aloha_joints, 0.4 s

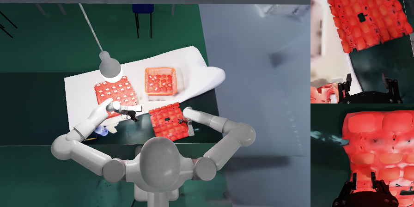R joints 93 52 -124 -104 -40 -43 45, 347 -228 30, -1 0 -100, -29 96 0, 31. L joints -96 62 113 -103 -47 18 -51, 375 152 153, 0 -57 -82, -100 0 0, 69. Camera 59 35 1272, 35 -2 -94, -1 -100 2
[-1.677, 1.085, 1.972, -1.794, -0.820, 0.311, -0.893, 0.98, 1.620, 0.904, -2.164, -1.813, -0.693, -0.754, 0.785, 0.44]

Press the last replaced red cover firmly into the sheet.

[-1.677, 1.085, 1.972, -1.794, -0.820, 0.311, -0.893, 0.99, 1.822, 1.036, -2.156, -1.907, -0.540, -0.900, 0.902, 1.00]
